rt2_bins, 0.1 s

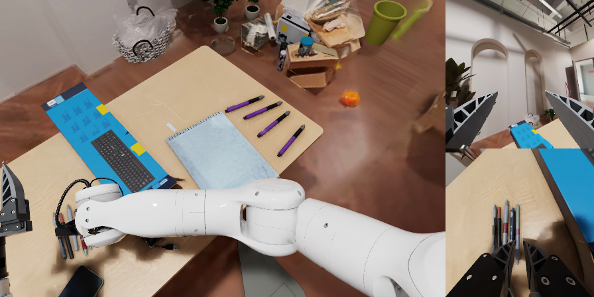R 530 133 34, 42 27 -86, -22 -89 -39, 16. L 545 174 367, 85 -41 32, -42 -90 -4, 83. Camera 155 2 763, 40 -34 -85, -64 -77 0

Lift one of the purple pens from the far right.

0 125 115 145 131 125 123 163 128 128 128 128 128 128 0
